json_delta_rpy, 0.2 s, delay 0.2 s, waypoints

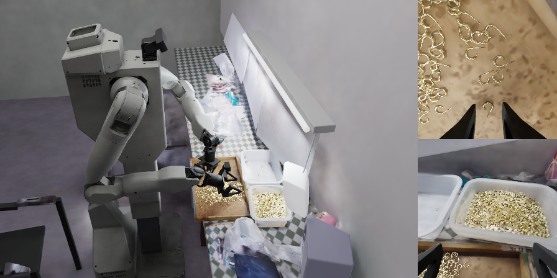R 449 -251 147, 93 0 -37, 1 -100 1, 89. L 352 6 20, -5 -7 -100, -68 73 -1, 26. Camera 145 -1530 1305, 11 82 -56, 99 -13 0

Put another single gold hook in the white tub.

{"right": {"position": {"x": 0.0, "y": 0.0, "z": -0.2}}, "left": {"position": {"x": 0.1, "y": -0.9, "z": -6.2}, "rotation": {"roll": 0.0, "pitch": 0.0, "yaw": 0.3}, "grip": 0.30}}
